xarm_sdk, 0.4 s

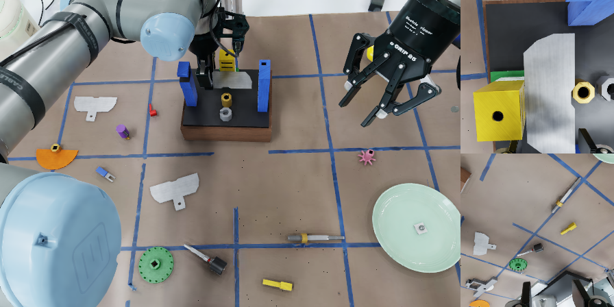R 455 -202 351, -35 42 -84, -80 -60 2, 43. L 702 52 128, -1 -2 -100, -100 7 1, 59. Camera 177 -28 802, 42 4 -91, -1 -100 -5
right.set_servo_cartesian([454.7, -201.8, 350.7, 178.3, 33.2, -53.8])
right.set_gripper_position(409)
left.set_servo_cartesian([701.6, 51.9, 128.2, 179.5, -1.2, -93.9])
left.set_gripper_position(566)

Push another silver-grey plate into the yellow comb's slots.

right.set_servo_cartesian([454.8, -201.8, 350.7, 178.4, 33.2, -53.7])
right.set_gripper_position(412)
left.set_servo_cartesian([702.1, 51.8, 145.6, 179.6, -1.2, -93.9])
left.set_gripper_position(551)
